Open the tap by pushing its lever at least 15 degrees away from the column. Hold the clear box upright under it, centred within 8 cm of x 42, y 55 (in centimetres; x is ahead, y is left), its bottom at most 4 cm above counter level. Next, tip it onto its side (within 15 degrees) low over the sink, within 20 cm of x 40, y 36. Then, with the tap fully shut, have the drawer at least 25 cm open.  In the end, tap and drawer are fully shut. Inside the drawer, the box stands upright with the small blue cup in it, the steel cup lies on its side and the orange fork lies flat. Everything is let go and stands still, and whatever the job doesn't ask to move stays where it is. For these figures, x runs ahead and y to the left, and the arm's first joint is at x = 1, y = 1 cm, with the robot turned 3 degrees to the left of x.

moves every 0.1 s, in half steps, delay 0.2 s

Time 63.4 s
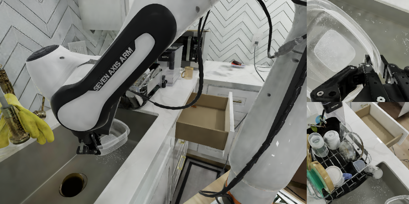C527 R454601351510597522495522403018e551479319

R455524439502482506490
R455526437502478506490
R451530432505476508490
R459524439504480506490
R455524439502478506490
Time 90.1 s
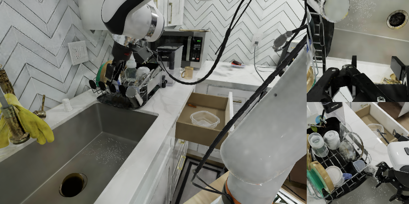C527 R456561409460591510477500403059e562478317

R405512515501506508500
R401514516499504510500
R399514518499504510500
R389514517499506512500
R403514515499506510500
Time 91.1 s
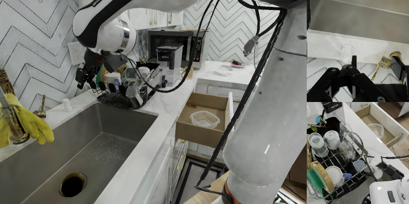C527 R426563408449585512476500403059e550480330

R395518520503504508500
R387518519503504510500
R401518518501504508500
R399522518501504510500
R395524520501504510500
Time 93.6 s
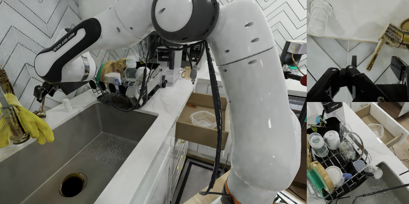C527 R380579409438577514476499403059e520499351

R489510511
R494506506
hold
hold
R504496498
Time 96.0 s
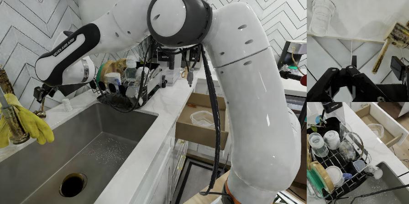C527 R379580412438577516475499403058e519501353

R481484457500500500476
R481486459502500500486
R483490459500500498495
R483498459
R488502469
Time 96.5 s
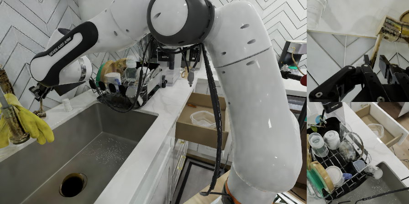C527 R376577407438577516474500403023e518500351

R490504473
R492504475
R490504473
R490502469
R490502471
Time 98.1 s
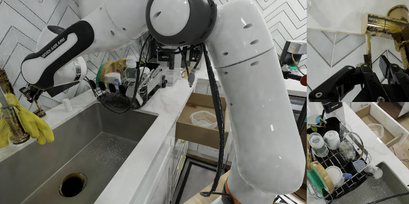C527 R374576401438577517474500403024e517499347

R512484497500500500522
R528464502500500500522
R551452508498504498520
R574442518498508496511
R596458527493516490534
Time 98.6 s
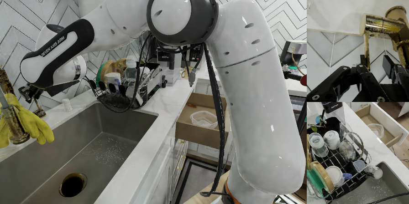C527 R374574400439578516474500403039e519498347

R613476529491524487532
R606490526493526486530
R608500524493528485521
R606504520493528483512
R600504516493528483500
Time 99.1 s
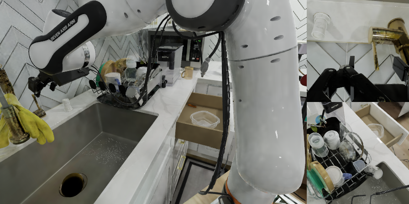C527 R389569403448583518464498407070e527491343

R602502518493530483500
R604500518493532483500
R590498517495528484500
R592496517495530482500
R594496517494534480500
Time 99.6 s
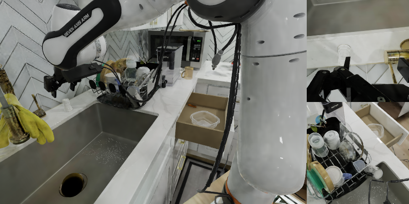C527 R407571405464591521447499415078e534486339

R573496514495528486500
R575494516495530484500
R579494516494534480500
R586492520494538476500
R584488520496542476500
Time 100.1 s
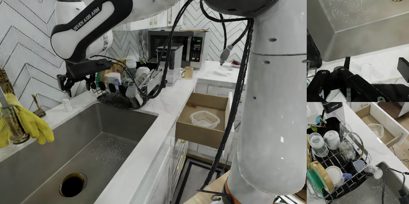C527 R424572407481596522431503428078e539484336

R580484522496542476500
R576484522496542476500
R574486524494542474500
R570486527494542474500
R567488533490540477500
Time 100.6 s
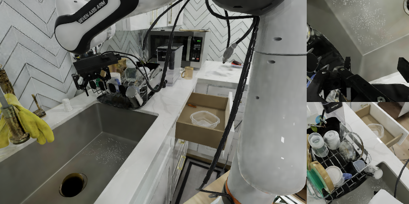C527 R443571408506598520416515449078e541483336

R559492540488540479500
R554496550481538481500
R549498558475536484500
R537500565469534488500
R523502566467528494500
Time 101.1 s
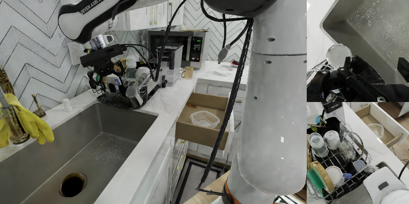C527 R461568412527596509409529471078e540484338

R509504562468522498500
R491506545476512504500
R485506539478508506500
R485504535480506506500
R486502533481506508500
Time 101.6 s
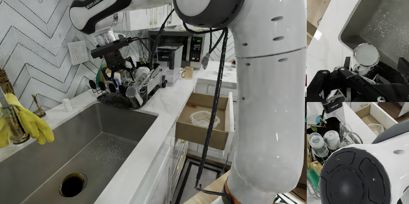C527 R471567420535593489407533484078e534489347

R487504535483504507500
R487506535483502509500
R484508533485502509500
R484508533485502509500
R484508533485502509500
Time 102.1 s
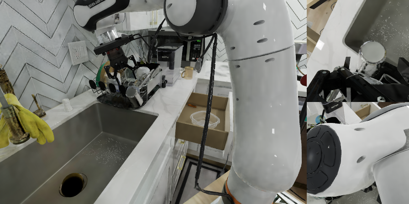C527 R473566423536591480407534487078e531493352

R482508529487500509500
R478510526491498511500
R475510520493498511500
R475510516493496513500
R477508516493496513500
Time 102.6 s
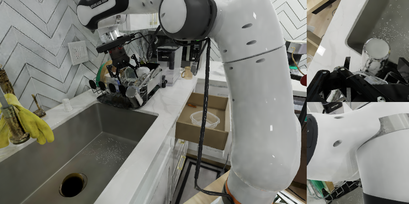C527 R475566425537590475407535489078e529496356

R477508516493496513500
R481508515495498510500
R487508513496498506500
R491506509
R494502502
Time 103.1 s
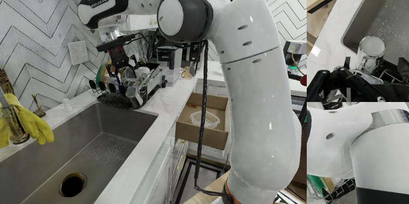C527 R473567427533590473406531487078e528497357

R496500498
R498498496
R502496496
R504498498
R506498498
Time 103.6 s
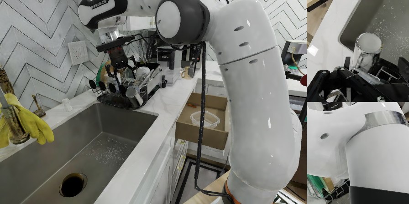C527 R471567428532591473406530486078e527498358

R506498498
R504498498
R504498498
R504498496
R504498496
R504498496
R504498496
R504500498
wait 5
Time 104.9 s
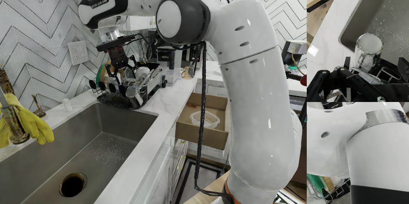C527 R472567427532591473406530486078e527498358

hold
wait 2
R508528493
R515550487
R517554485
R519554485
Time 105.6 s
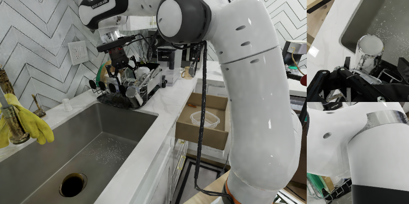C527 R473569427533590472406530486078e528498358

R517548485
R515542487
R511530491
R510524495
R508522497
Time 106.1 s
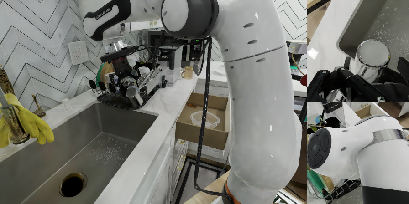C527 R476578423533590471406530486078e530495356

R506520500
R506520500
R504520502
R504520502
R502518502
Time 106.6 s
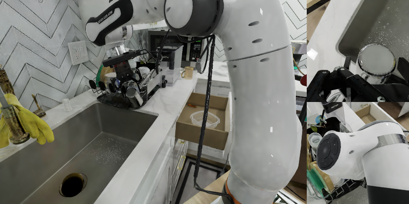C527 R477582422533590471406530486078e532494354

R500512504
R498506506
R499502508506500502460
R497500508506500502460
R497500508506498502460
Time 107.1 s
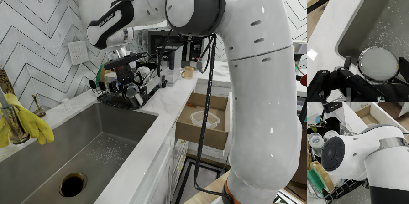C527 R478584421533590471406530486077e532493354

R498500506504498500460
R498500504502498500460
R498500504500500500460
R500500504500500500460
hold
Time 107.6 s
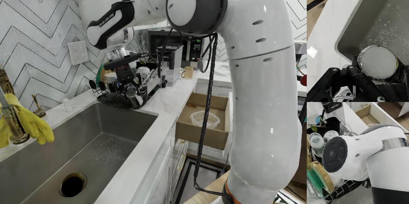C527 R478584422533591473406530486058e533493353

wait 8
R493482490
R488462479
R481430457
R475402438
R472380424
R472372418
R499398434502514500490
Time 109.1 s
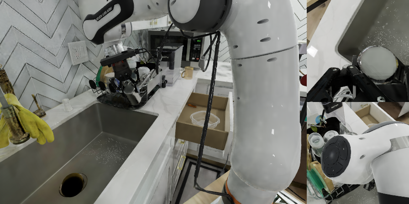C527 R476577418533591474406530486058e534491351

R526430450506526500490
R558468469512538497490
R581492480514546497490
R593506487518550499490
R598512491520550498490
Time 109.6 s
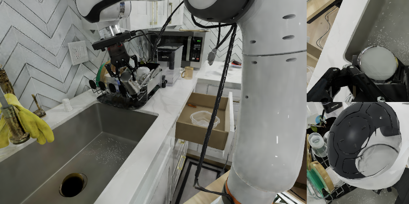C527 R477562412530593477405531500058e540486344

R608516494522550498490
R614522501522550496490
R611528510520540500490
R601526510520530502490
R573518504514520503490
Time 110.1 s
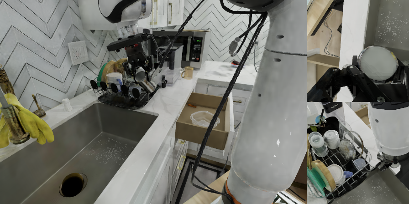C527 R493563414524595481410530532058e552481337

R569520509512510503490
R568522519512502505490
R566524525510498505490
R571528533508490505490
R573528539506484506490
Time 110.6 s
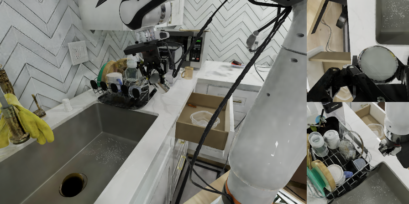C527 R507566420521597488414525545058e560479331

R574530545506478506490
R557524532504482506490
R555524534504480506490
R557524538504478506490
R564526545504474506490
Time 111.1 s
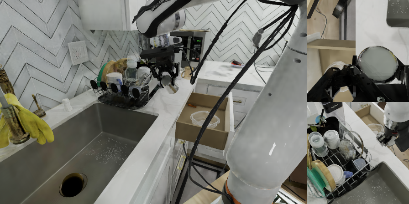C527 R520572429519598493410520540058e564478330

R555522536504478506490
R557524538504478506490
R558528544504476506490
R564530549504474506490
R555526542504478504490
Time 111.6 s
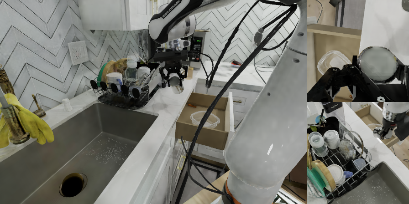C527 R530576437516599499406515530058e565478331

R556530546504478502490
R556532550504476504490
R563536557504474504490
R554532546502478504490
R552532548502478504490
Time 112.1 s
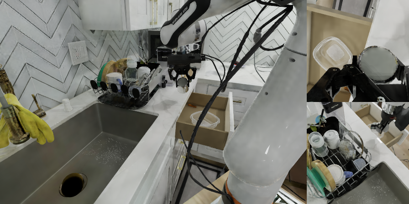C527 R541580446512599505402511518058e566479333

R550534550502478506490
R553536558503476508490
R544532549503480508490
R548532552503480508490
R549530558503478508490
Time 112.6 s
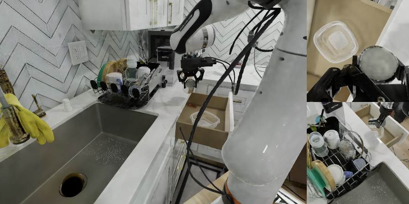C527 R553586455510599509401509505058e565480338

R555532566503476508490
R547526559502480506490
R549530562502480506490
R549532566504478506490
R556534574504476506490
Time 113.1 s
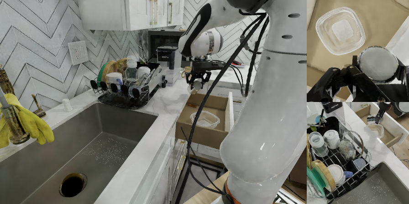C527 R564591463505599513400505494058e563481344

R547530565504480504490
R547534567504480504490
R546538571504478506490
R550542576507474508490
R537536565504480506490
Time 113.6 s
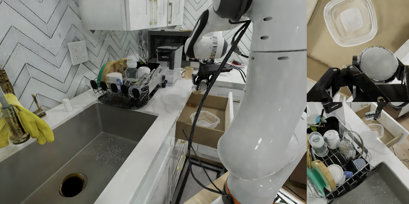C527 R574595473500599516402503482058e560485353

R533546568504478506490
R524554572507476508490
R522562579509472509490
R520576581509472509490
R514584581509470507490
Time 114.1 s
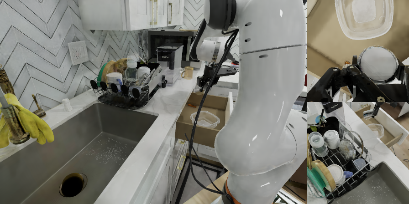C527 R583602482495598519405501469058e560491363

R508590582509470507490
R499568566509478507490
R493570565509478509490
R487572567511476509490
R485578571513474511490
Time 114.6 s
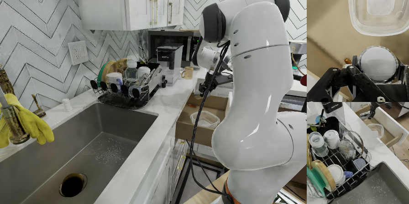C527 R587615492490597521411501455058e562500376

R489566561511480509490
R482572558515480513490
R474576558519478517490
R470572556519478519490
R464576553526480524490
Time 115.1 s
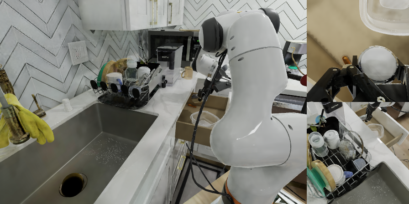C527 R586627499484596525417501444058e565509384

R456576550530480530490
R459560541528484526490
R461554537526486526490
R463544537526488524490
R461538535524490522490
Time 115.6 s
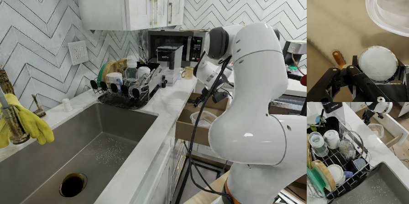C527 R580641505469589534425499434058e573517390

R464534533522492520490
R472524528517494515490
R478520526513496511490
R482516523511498509490
R484516523509500507490
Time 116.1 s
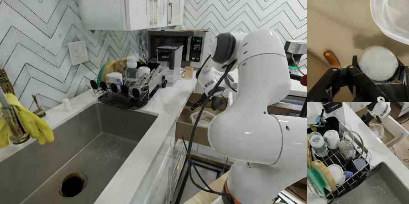C527 R576648507459582540429499429058e579524392

R484518521509500507490
R485518519509500507490
R485518519509502507490
R487516519507502508490
R487510517507502508490
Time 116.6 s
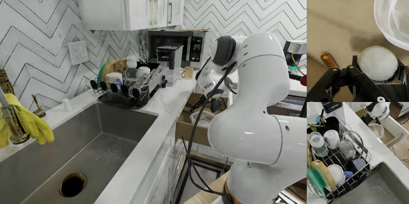C527 R574651508458581541430500429058e580526393

R489508515507500508490
R489508513505500508490
R491506513504500506490
R489506511504500506490
R489506511504500506490
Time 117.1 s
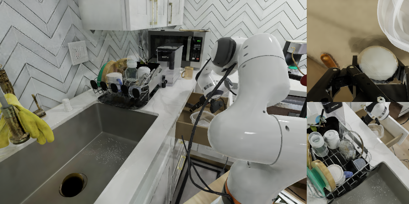C527 R574652509457580542430500429057e581528394

R491506509504502506490
R494504506
R498502504
hold
hold
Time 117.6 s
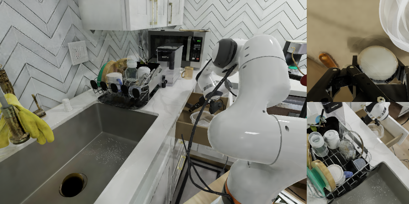C527 R573653510455578543430499429057e582529394

hold
hold
R500500498500500500517
R500500498500500500517
R500500498500500500517
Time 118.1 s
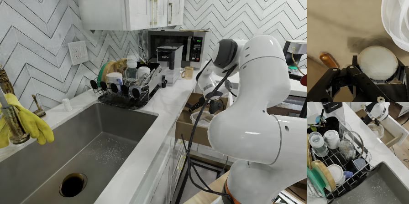C527 R573653510456578544429500429057e582529394

R500498498500498500512
hold
hold
hold
hold
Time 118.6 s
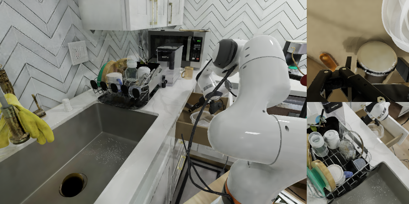C527 R573653510456578544429500429074e582529394

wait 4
R515466487489504491500
R530434476479506482500
R539402463470512474500
R536380449466514473500
R527370434464524475500
R522372422464530479500
R513376411467540483500
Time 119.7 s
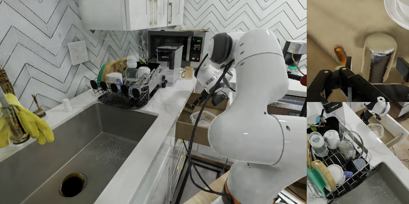C527 R579641509467587537427501432074e576521391

R507378403469546484500
R496382398471548488500
R488382395473550490500
R474386394475548492500
R464390392477548494500
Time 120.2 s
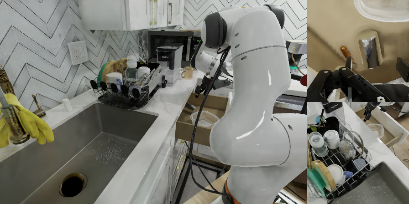C527 R582619499484595527413500450074e565504380

R445396390480544496494
R433400389482542497494
R417406386484540499495
R409410385486538501500
R403414385486536503500
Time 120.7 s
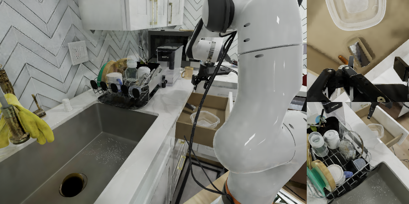C527 R573599485494598518403499474068e560491363

R403416385488536503500
R405416387488536503500
R405416387488536501500
R403414389488536501500
R403414391488536501500
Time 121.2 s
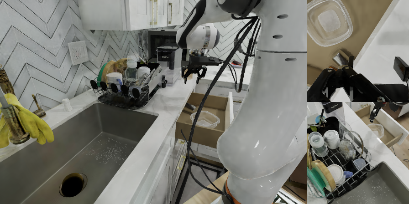C527 R554584468495599512400495494068e561482346

R406416395488536501500
R408418397490534501500
R419430410492532499500
R428442423492530497500
R437452435494528496500
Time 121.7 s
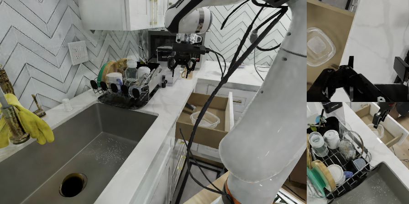C527 R534568451493600505401493513068e565479333

R436464449494526496500
R431468459494526496500
R429472467494524496500
R420478478496524496500
R413484487496524496500
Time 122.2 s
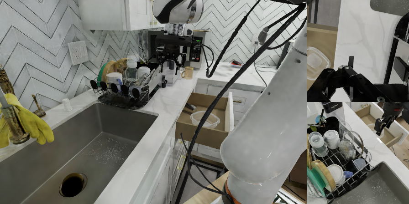C527 R519560440493600503404493526068e566478327

R409488495496524496500
R404496503496524496500
R401502512496524498500
R399506514496522498500
R423506514496518498500
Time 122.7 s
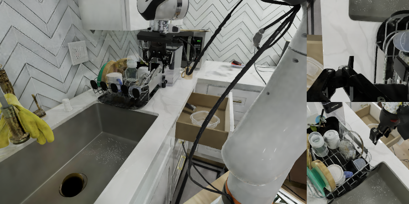C527 R503558437494600503407493536068e563478329

R423512520496518498500
R424516524496518498500
R420520526496516500500
R433516521496514500500
R444520524496512500500
